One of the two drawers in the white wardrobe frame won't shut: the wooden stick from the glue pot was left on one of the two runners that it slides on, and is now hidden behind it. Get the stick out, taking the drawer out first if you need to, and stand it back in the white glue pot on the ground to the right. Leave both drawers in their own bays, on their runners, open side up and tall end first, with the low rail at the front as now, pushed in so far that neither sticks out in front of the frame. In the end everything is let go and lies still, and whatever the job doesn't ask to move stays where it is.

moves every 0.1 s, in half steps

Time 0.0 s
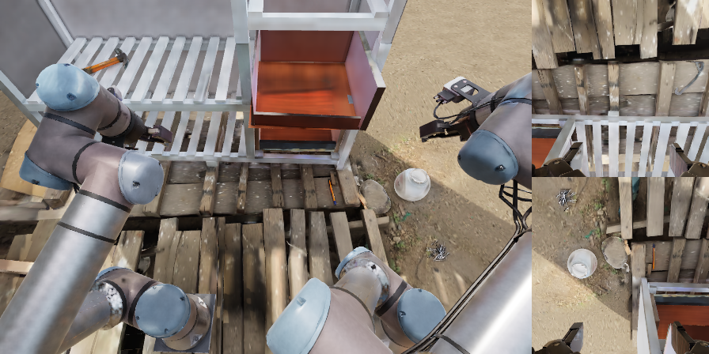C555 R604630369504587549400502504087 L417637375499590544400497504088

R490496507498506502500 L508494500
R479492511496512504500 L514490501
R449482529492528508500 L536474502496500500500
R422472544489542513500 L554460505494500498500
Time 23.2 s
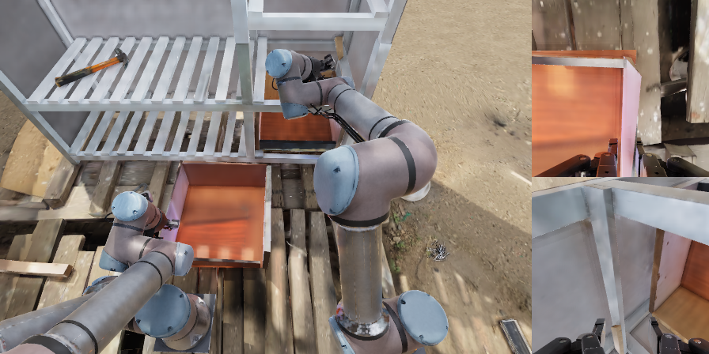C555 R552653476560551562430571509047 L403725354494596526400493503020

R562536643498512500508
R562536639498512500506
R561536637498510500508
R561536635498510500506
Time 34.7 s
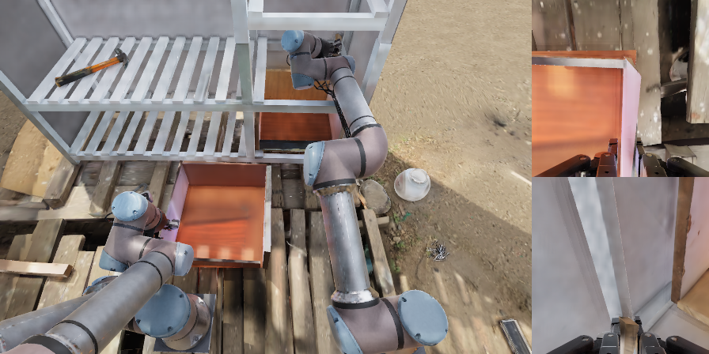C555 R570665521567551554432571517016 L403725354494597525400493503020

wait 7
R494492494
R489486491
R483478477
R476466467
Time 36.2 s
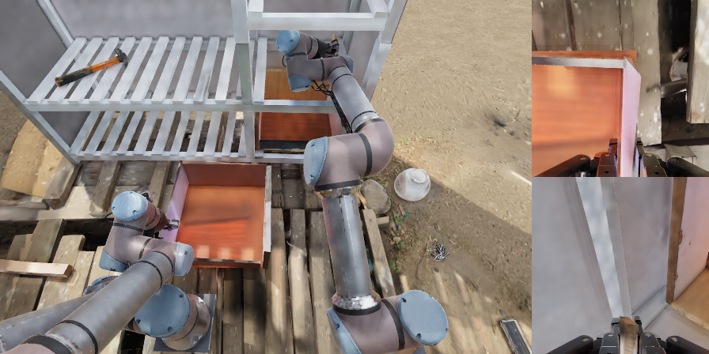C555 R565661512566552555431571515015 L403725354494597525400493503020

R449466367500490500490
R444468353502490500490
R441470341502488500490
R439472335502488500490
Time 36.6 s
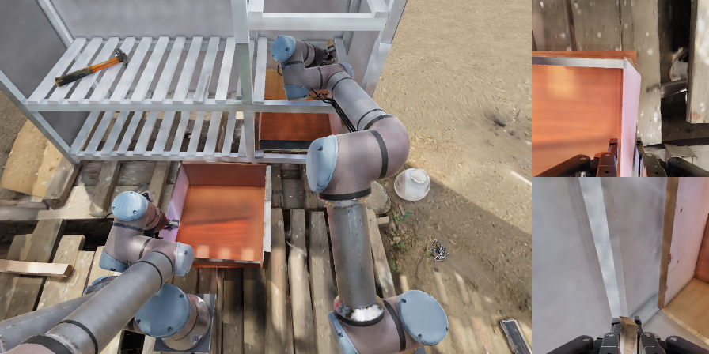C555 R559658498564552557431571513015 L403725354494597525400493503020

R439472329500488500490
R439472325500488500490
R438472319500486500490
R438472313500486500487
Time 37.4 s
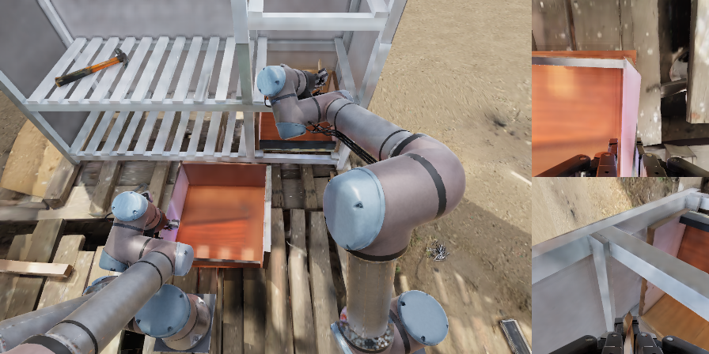C555 R544652455557552564430571505010 L403725354494597525400493503020

R471478297499498510491
R491482290495504516491
R519488289493516522491
R541494286490524529491
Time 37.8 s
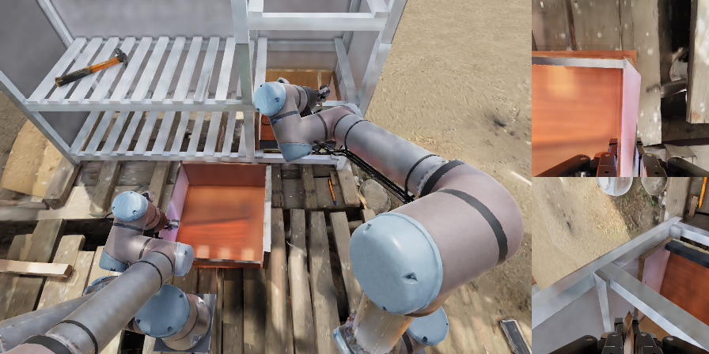C555 R540649431554555564427568503010 L403725354494597525400493503020

R571502292486536539491
R593508299482544547491
R623518331479556557491
R647528362476564567491
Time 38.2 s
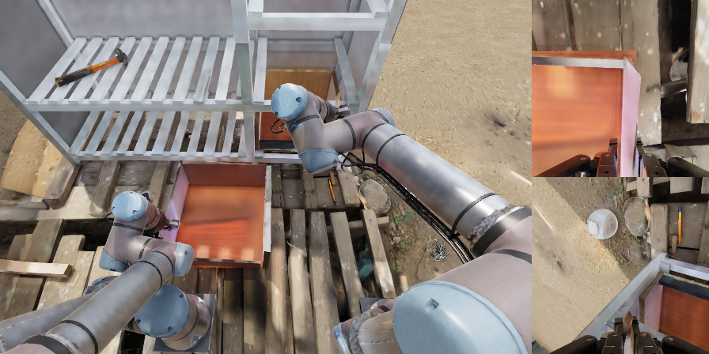C555 R551649405552570550416553513010 L403725354494597525400493503020

R665536399474572574491
R674542429472576578491
R679542448472580580491
R682540460472580582491
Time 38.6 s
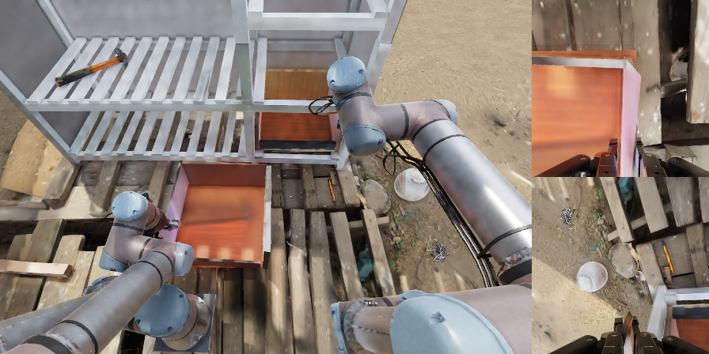C555 R572655395539589526411529535010 L403725354494597525400493503020

R681542472472580582491
R681544480472580582491
R678550496472580582491
R675558511472580582491
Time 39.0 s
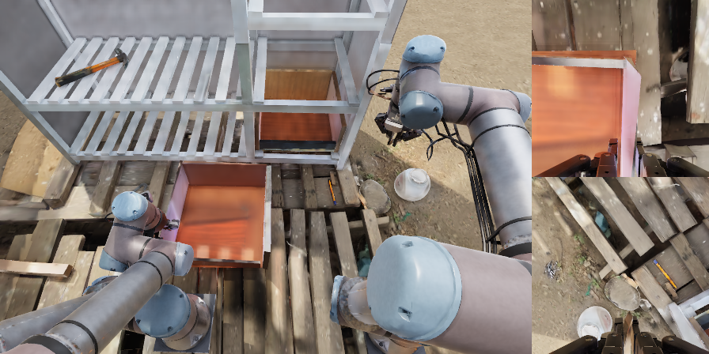C555 R594661393511599505421506562010 L403725354494597525400493503020

R672566531472582582491
R669574549472582582491
R666582565470582582491
R662586577470580582491
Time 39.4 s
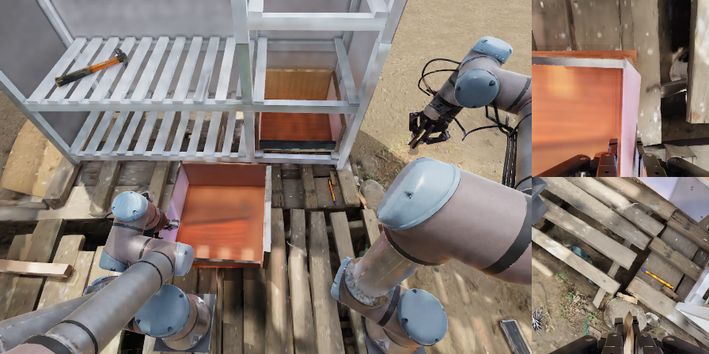C555 R614670398477597495447492584010 L403725354494597525400493503020

R663590585470580582491
R661594592470580582491
R659596592472578580491
R655596590472576576491
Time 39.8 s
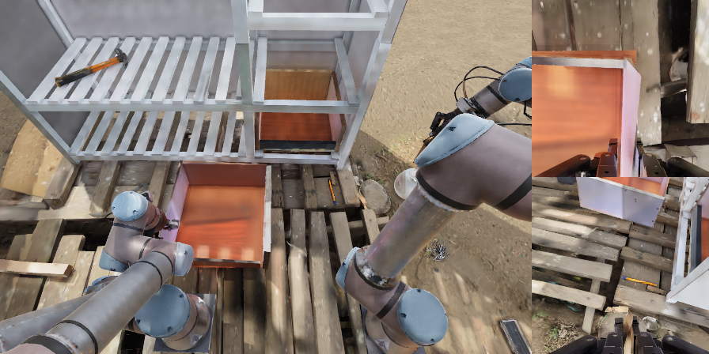C555 R630679407448585495476491597010 L403725354494597525400493503020

R634596577477564563491
R614596566483552551491
R589600551486538537491
R572602540491526526491
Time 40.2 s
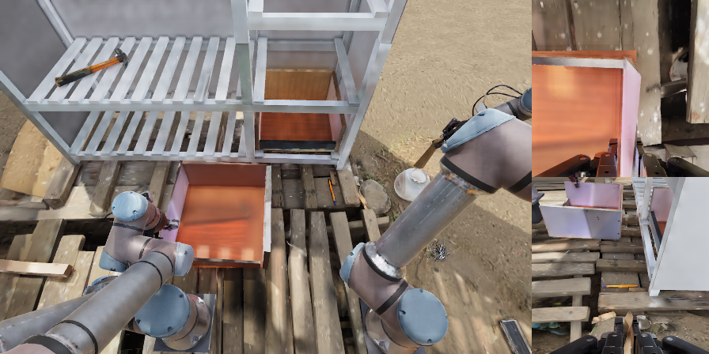C555 R647692417427568505505498600010 L403725354494597525400493503020

R554592531493518518491
R541580522497512512491
R527554515496508508491
R519534509498504504491
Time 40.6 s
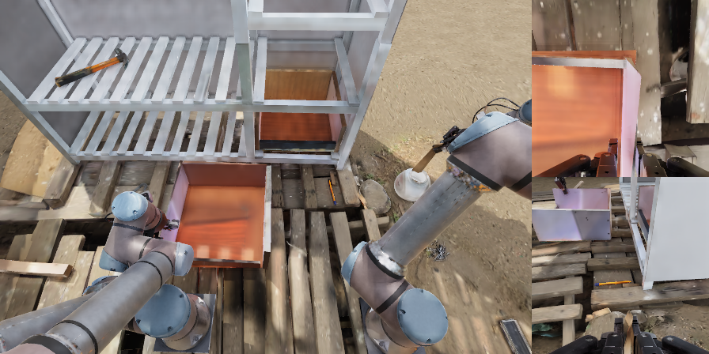C555 R652702420423564508511501599009 L403725354494597525400493503020

R510518505
R506508504
R504504502
hold
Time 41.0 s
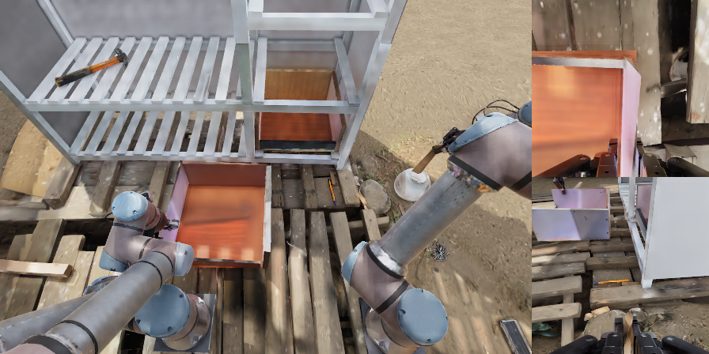C555 R653704421423563508511501599009 L403725354494597525400493503020

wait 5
R500504502500500494491
R500510502497500486491
R498520504495500480491
R498528504493500474491
R498536504493500478491
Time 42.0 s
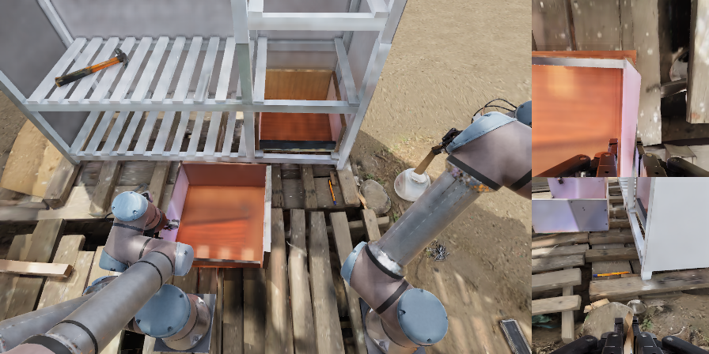C555 R654706421428569507512502599009 L403725354494597525400493503020

R498542502495500484491
R498546502497500490491
R498548500
R498560500
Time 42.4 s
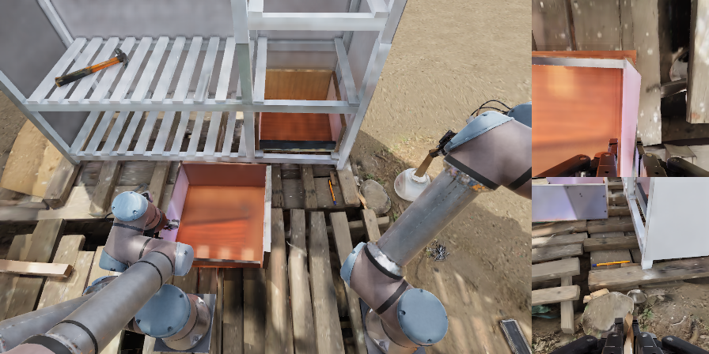C555 R654711421431572506512503599009 L403725354494597525400493503020

R498572500
R498584500
R496594500
R496586500
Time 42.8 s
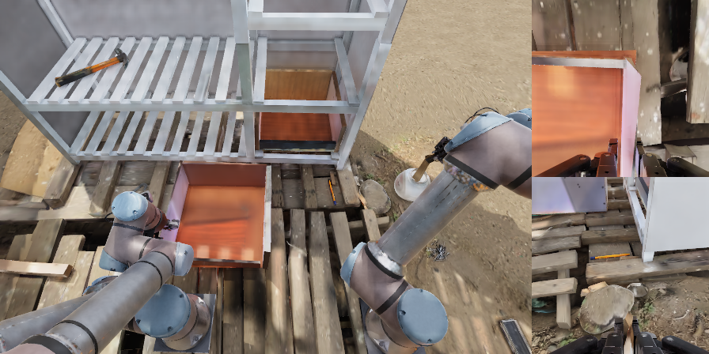C555 R654719422432573506512503599009 L403725354494597525400493503020

R496574500
R496558498
R498544498
R498530498
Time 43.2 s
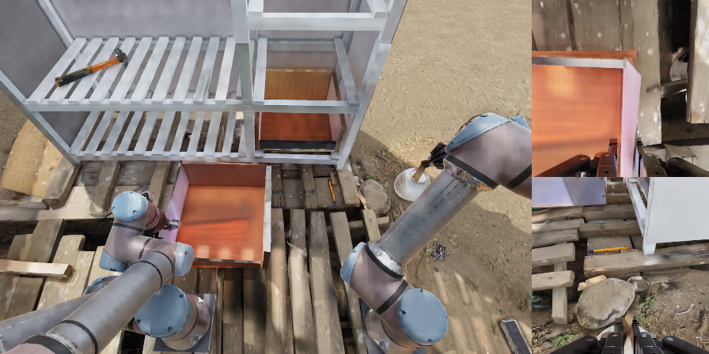C555 R654728422432573506512503599009 L403725354494597525400493503020

R498518498
R498512500
R498506500
R498504500
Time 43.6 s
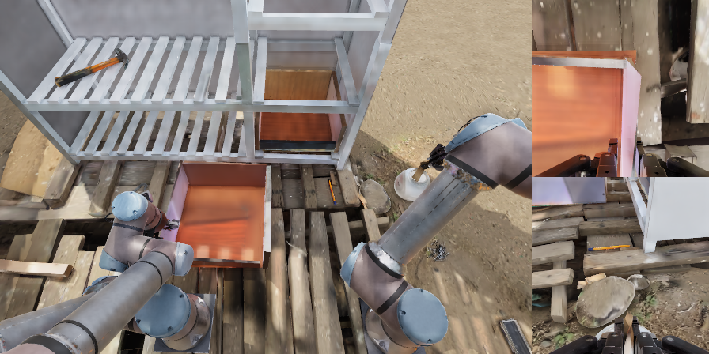C555 R654730422432573506512503599009 L403725354494597525400493503020

hold
hold
hold
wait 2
R500498500500500500540
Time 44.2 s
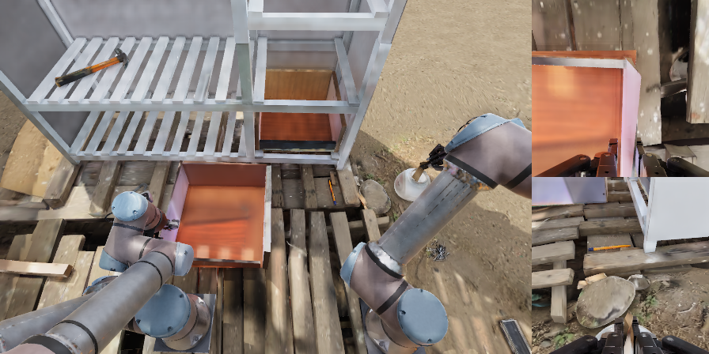C555 R653730422432573506512503599009 L403725354494597525400493503020

R500498500500500500540
R500498500500500500540
R502498500500500500540
R502498500500500500540
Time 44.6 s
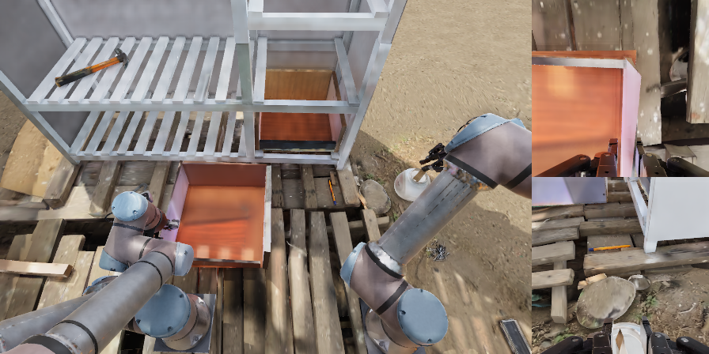C555 R653730421431573506512503599038 L403725354494597525400493503020

R502498500500500500530
R512482499500500500514
R520468499500500500511
R534436496500498496509
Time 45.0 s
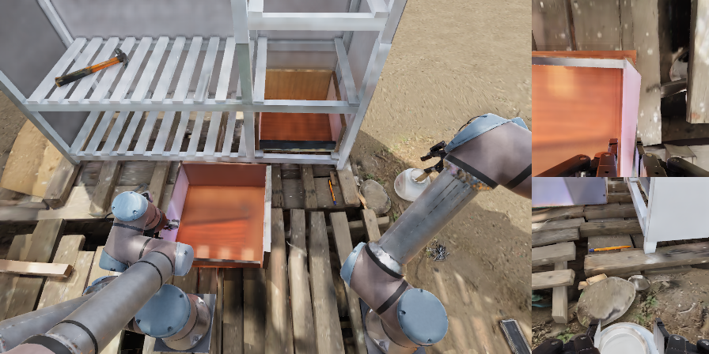C555 R654729421431572505512504599059 L403725354494597525400493503020

R544408494502496494500
R509380489504482472500
R471362486507468450500
R425352482510454429500
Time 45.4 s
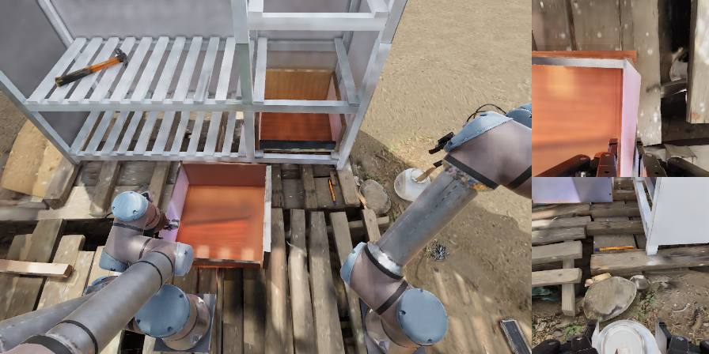C555 R656716420439579502506501600060 L403725354494597525400493503020

R389348480511444415500
R356362472519436411500
R334376463523430413500
R311406450532426422500
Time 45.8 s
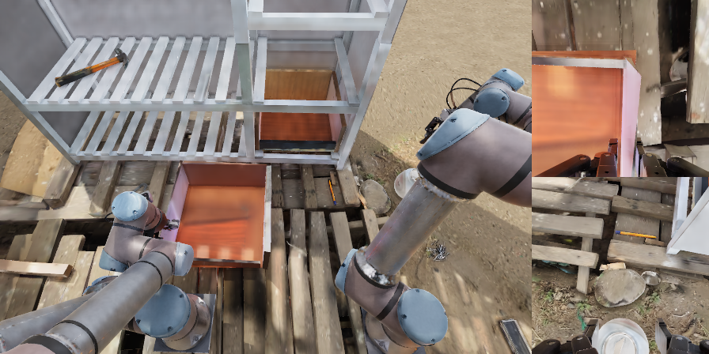C555 R640699417470595497479497598060 L403725354494597525400493503020

R295432441536422430500
R284454431539418440500
R278470428541416446500
R276480424541416450500
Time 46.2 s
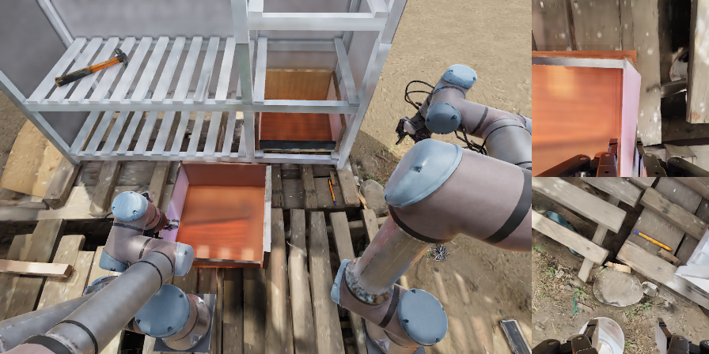C555 R615692410497600507447493584060 L403725354494597525400493503020

R273484422541414452500
R272490428542418454500
R268494432542420456500
R267502446542426462500
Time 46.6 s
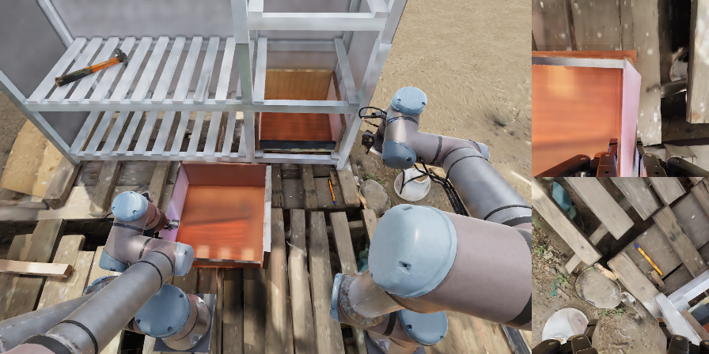C555 R587690402511596525420493560060 L403725354494597525400493503020

R263508457540432466500
R264516471541440474500
R265522483539448480500
R265530497539454486500
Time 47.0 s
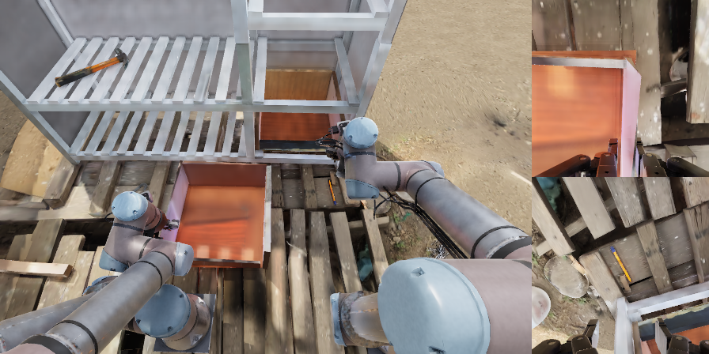C555 R559692399513589544407496536060 L403725354494597525400493503020

R266538507538460492500
R266544513538464496500
R265546519536466498500
R265548521536468498500
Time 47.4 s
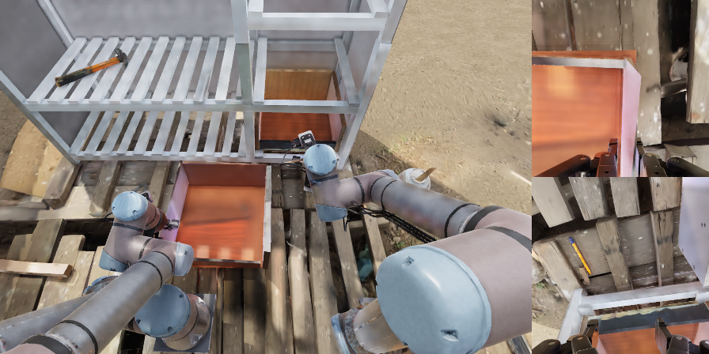C555 R531696401507580559402495520060 L403725354494597525400493503020

R265550523536468500500
R287562523532472500495
R307574524528476500495
R353596524520484501494
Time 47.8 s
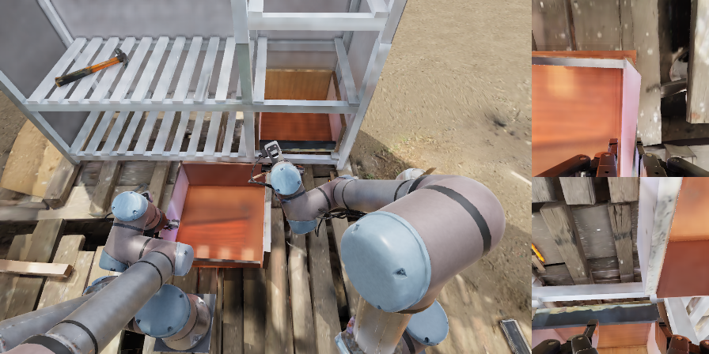C555 R508702404501572569401493508060 L403725354494597525400493503020

R391614526514490499490
R431620526508494500490
R459618526504498500493
R479604523502498500490
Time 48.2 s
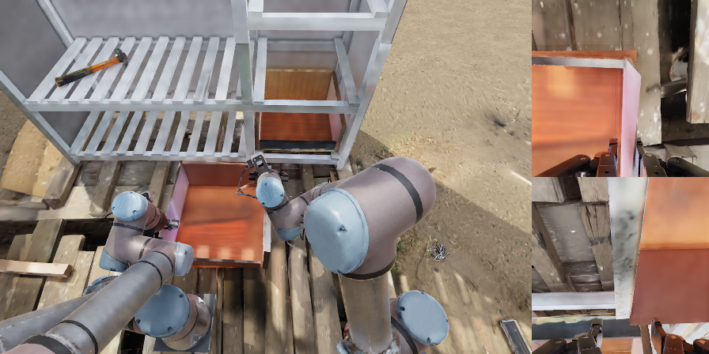C555 R495716407498568573400493503051 L403725354494597525400493503020

R489592523500500500492
R495564516500500500460
R499542510500500500460
R500524504500500500460
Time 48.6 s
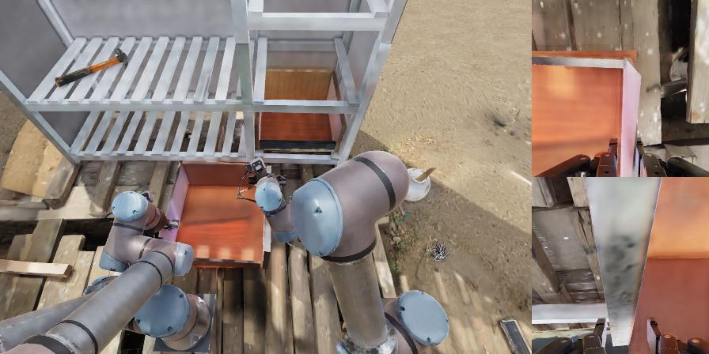C555 R494725409498568573400493503045 L403725354494597525400493503020

R500512502500500500460
R500506500500500500464
R500502498500500500479
R498502498500498500481
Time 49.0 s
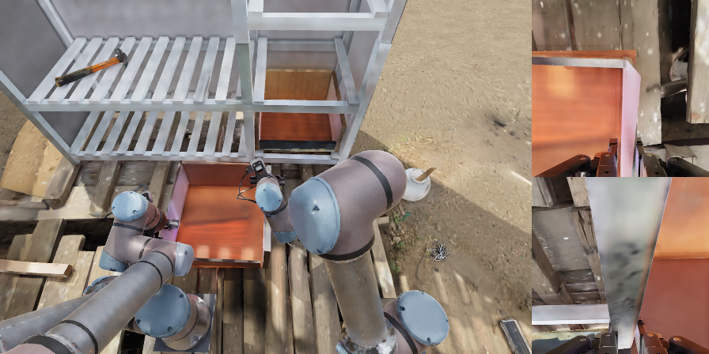C555 R494726410498568573400493503019 L403725354494597525400493503020

R498502496498498500481
R498502498498498500481
R498502496
R498502496
R500502496
R500502496
R500502496
R500494498 L500490498
R502484498 L500482498
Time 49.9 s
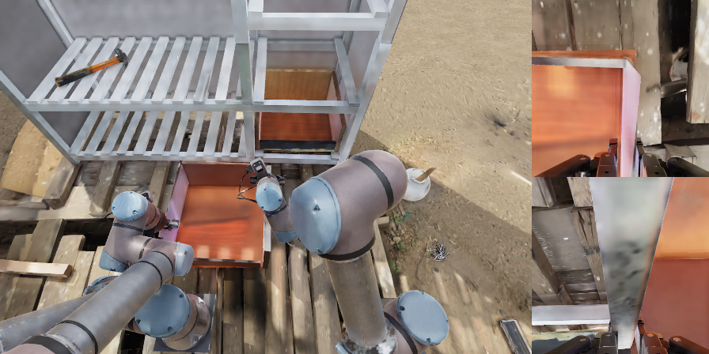C555 R494726410497568573400493503019 L403725354494597525400493503020

R506456498 L504454498
R510428499 L506428500
R516398501 L512402503
R522382501 L518384501
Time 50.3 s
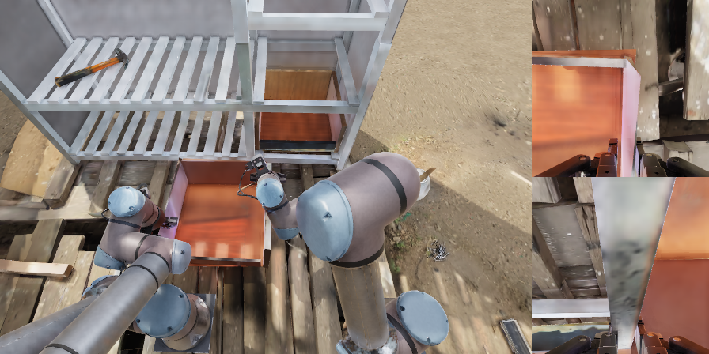C555 R495719409497569572400493503019 L404718354494597525400493503020

R534372500 L532374500
R546366500 L544368500
R570358498 L568362498
R592352497 L590356499
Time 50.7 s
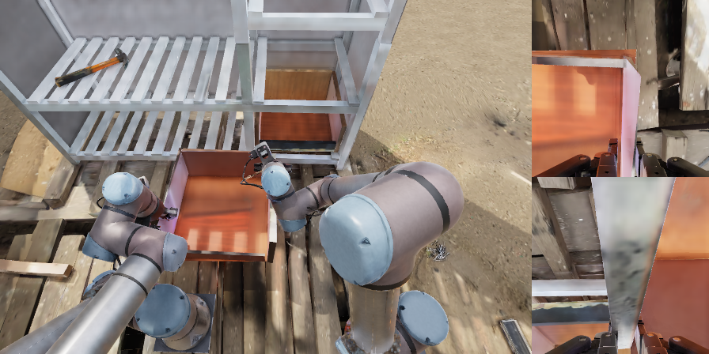C555 R500704410497569572400493503019 L409703354494597525400493503020

R610348496 L608352498
R624346495 L620348498
R630346495 L628348497
R634346495 L632348495
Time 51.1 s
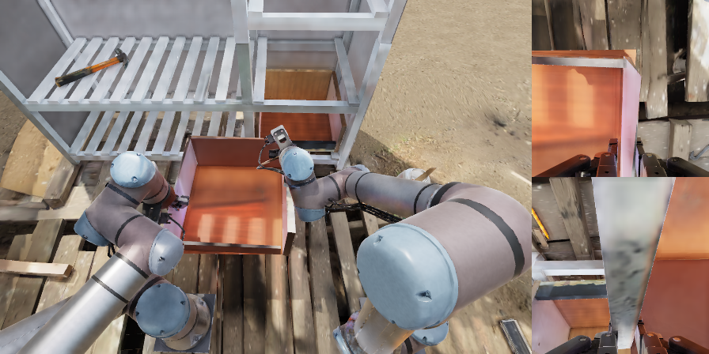C555 R515686410497569572400493503019 L423685354494597525400493503020

R636346495 L632348495
R636346495 L634348495
R636346495 L634348497
R638346495 L634348497
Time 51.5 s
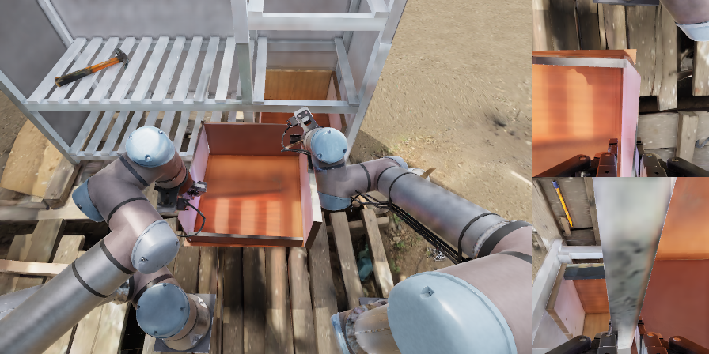C555 R531668409497569572400493503019 L439667354494597525400493503020

R638344497 L634348499
R638344497 L636348497
R638344497 L636348497
R638342495 L636350497
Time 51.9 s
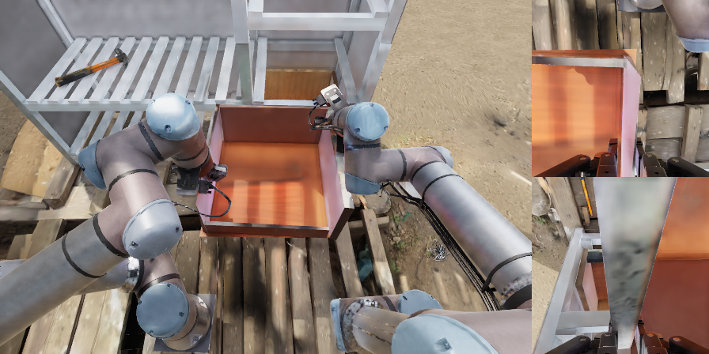C555 R547651409497569572400493502019 L456649354494597525400493503020

R634350501 L630356503
R630356505 L627362507
R617376520 L613382522
R604392532 L600400537
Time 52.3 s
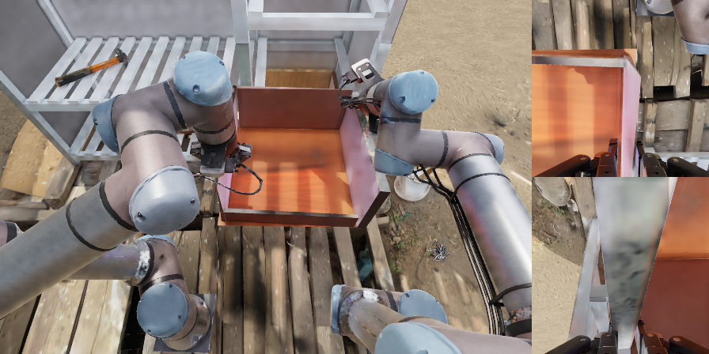C555 R561636410497569572400493502019 L469634354494597525400493503020

R587418553 L583426556
R574436568 L570444570
R556456565 L552464567
R543470558 L539476560
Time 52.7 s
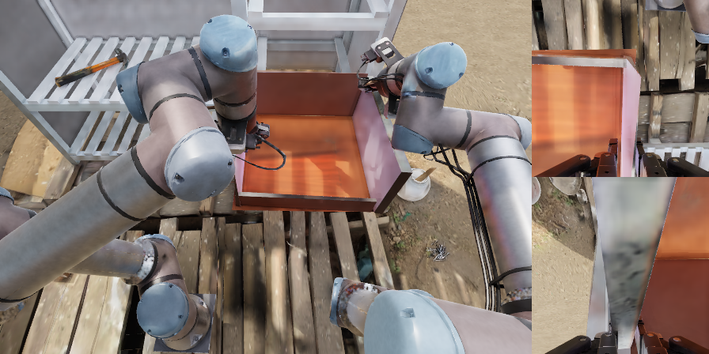C555 R571627416497569572400493503019 L480626361494597525400493503020

R528480541 L524486543
R517486525 L513492527
R509490514 L507494516
R504492508 L502496508
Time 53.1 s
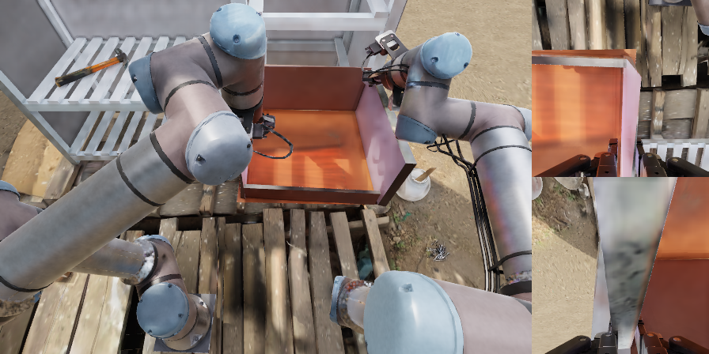C555 R574625421497569572400493503019 L483624366494597525400493503020

R502492504 L500498504
R502494502
R500494500
hold
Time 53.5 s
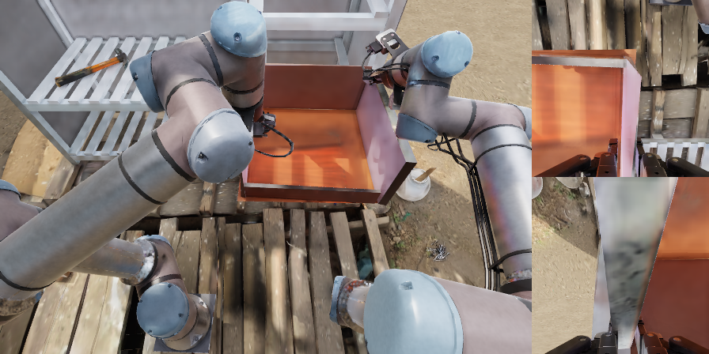C555 R574625421497569572400493503019 L483624366494597525400493503020

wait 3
R498498508 L498500506
R499498516 L499498514
R498498528 L499498526
R496498538 L500498534
R496498536 L500498534
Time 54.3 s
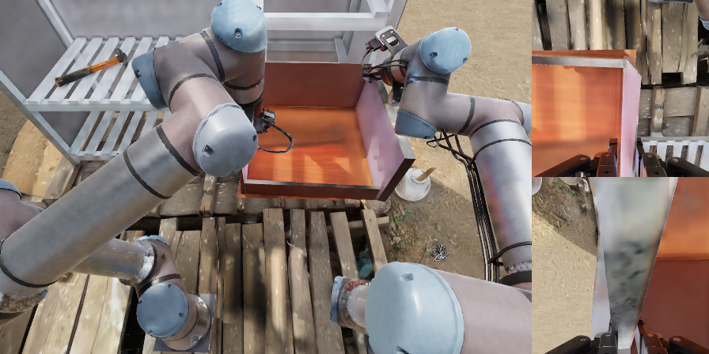C555 R574624423497569573400493503019 L483624368494596526400493503020

R498498534 L502498530500498500490
R498500528 L501500526
R497500524 L501500522
R499500522 L501500520
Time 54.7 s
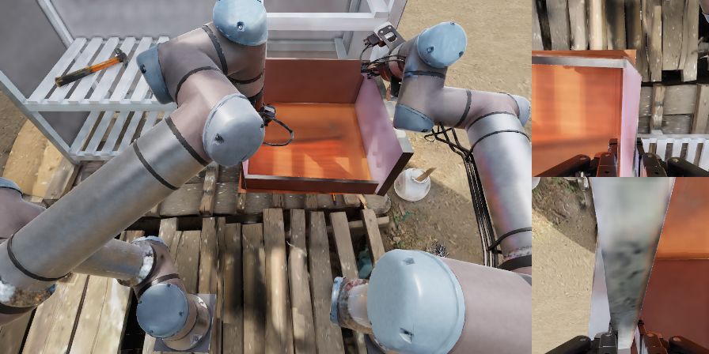C555 R574624428497569573400493503019 L483623372493596525400493502020

R499500520 L501500520
R499500520 L501500520
R499502522 L501500522
R500502532 L500502532
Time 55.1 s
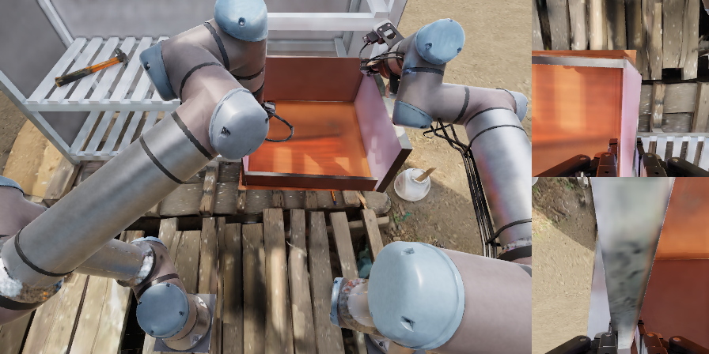C555 R574624431497569573400493503019 L483623375493596525400493502020

R498504542 L500502542
R499506552 L501506552
R499506558498500498490 L501508558498500498490
R500516546492500492490 L502520544490500493490
